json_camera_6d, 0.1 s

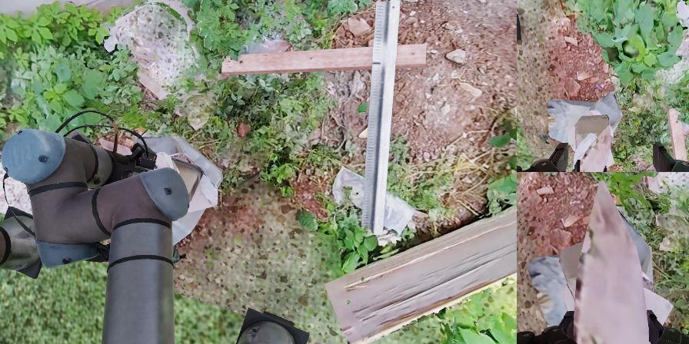R -266 13 755, 15 12 98, 68 -73 -2, 74. L -517 -106 623, 54 14 83, 31 -95 -4, 87. Camera 955, -17 -7 -98
{"right": {"position": [-0.266, 0.013, 0.755], "rotation": [-0.715, -0.671, 0.195, 0.682, -0.731, -0.017], "gripper": 0.074}, "left": {"position": [-0.517, -0.106, 0.623], "rotation": [-0.784, -0.283, 0.553, 0.315, -0.948, -0.040], "gripper": 0.087}}

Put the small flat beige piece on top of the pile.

{"right": {"position": [-0.265, 0.014, 0.762], "rotation": [-0.716, -0.672, 0.192, 0.682, -0.731, -0.015], "gripper": 0.034}, "left": {"position": [-0.517, -0.106, 0.623], "rotation": [-0.784, -0.283, 0.552, 0.315, -0.948, -0.039], "gripper": 0.088}}
